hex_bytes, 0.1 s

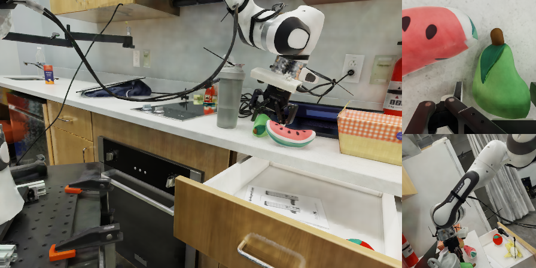R 214 177 748, -20 97 16, -74 -26 63, 82. Camera 205, 2 27 96, 100 -6 0

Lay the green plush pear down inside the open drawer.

7FC7FF80180080080010A
